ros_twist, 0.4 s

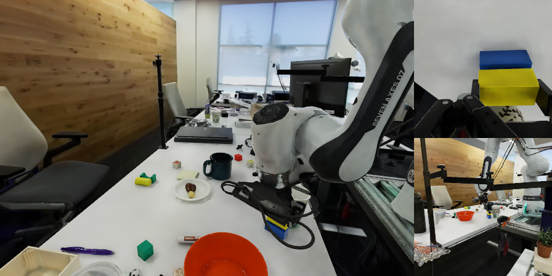R 368 68 58, -18 -30 -94, 85 -52 0, 60. Camera 446 580 460, 25 -91 -33, -96 -27 1

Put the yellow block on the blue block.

twist: {linear: {x: 0.002, y: 0.001, z: -0.020}, angular: {x: 0.02, y: -0.01, z: 0.01}}
gripper: {position: 0.088}
